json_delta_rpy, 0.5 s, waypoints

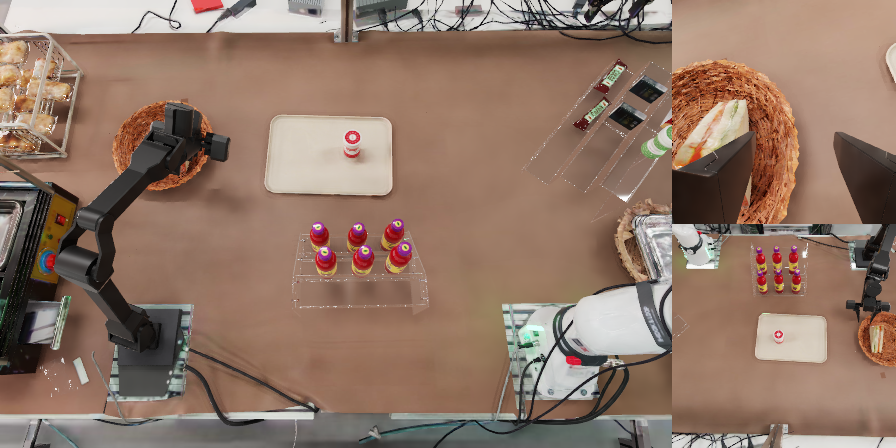R 502 -125 172, 68 3 -73, -15 -97 -19, 48. Camera -45 -491 1067, 32 1 -95, 0 -100 -1

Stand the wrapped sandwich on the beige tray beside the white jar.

{"arm": {"position": {"x": -45.6, "y": 82.0, "z": 1.4}, "rotation": {"roll": 0.3, "pitch": 0.0, "yaw": 3.5}, "grip": 1.00}}
